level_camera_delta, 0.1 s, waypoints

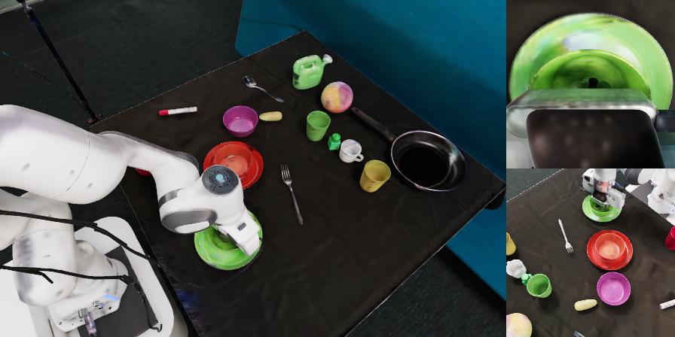R -65 816 318, 1 100 0, 70 -1 -72, 49. Camera 860, 0 84 54, 100 0 0

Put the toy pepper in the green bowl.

R500500500500500500511
